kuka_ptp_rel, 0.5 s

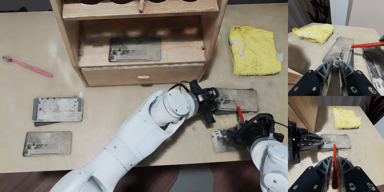R joints -20 -2 -16 -128 104 8 -46, 366 -317 85, 60 -6 -80, -9 -100 1, 11. L joints 53 -98 -37 -52 -8 25 -29, 461 -260 30, 25 -76 -60, -95 -31 -1, 19. Camera 234 8 835, 30 -3 -96, -4 -100 2

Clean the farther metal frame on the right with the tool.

R: PTP_REL {A1 -0.24, A2 -0.42, A3 -0.20, A4 2.23, A5 0.98, A6 0.92, A7 -2.11}
R: GRIP(0.0)
L: PTP_REL {A1 0.03, A2 0.04, A3 0.00, A4 -0.12, A5 0.00, A6 0.08, A7 0.00}
L: GRIP(18.5)
